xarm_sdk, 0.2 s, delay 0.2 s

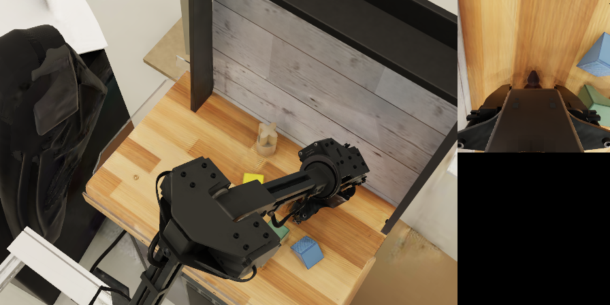R 337 -47 23, -4 26 -96, -99 -17 -1, 47. Camera 14 -150 853, 35 25 -90, 58 -82 0
arm.set_servo_cartesian([336.8, -47.1, 22.6, -179.6, 15.4, -80.2])
arm.set_gripper_position(716)

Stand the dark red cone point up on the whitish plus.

arm.set_servo_cartesian([339.8, -45.7, 16.3, -179.6, 15.4, -81.7])
arm.set_gripper_position(665)
